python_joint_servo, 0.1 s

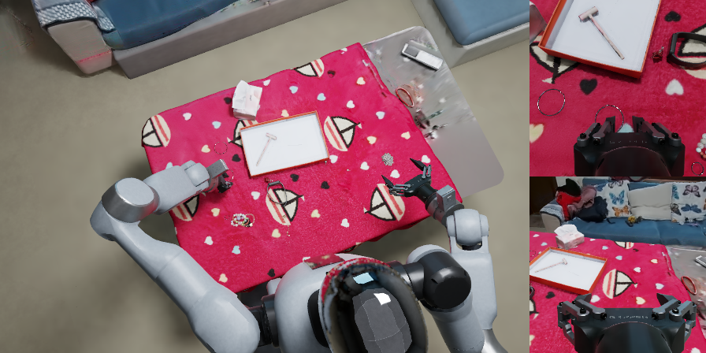R joints -121 72 71 135 19 -32 -36, 306 -344 238, 79 20 -58, 27 -96 3, 102. L joints -27 -56 124 -88 -76 6 12, 448 172 17, 12 -34 -93, -96 -26 -3, 28. Camera 100 126 1479, 22 -5 -97, -25 -97 0
right.servo_j([-2.104, 1.254, 1.239, 2.362, 0.333, -0.559, -0.636])
right.gripper.move(0.102)
left.servo_j([-0.471, -0.981, 2.172, -1.539, -1.321, 0.108, 0.208])
left.gripper.move(0.028)

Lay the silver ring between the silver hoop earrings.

left.servo_j([-0.540, -0.948, 2.198, -1.609, -1.284, 0.114, 0.221])
left.gripper.move(0.030)
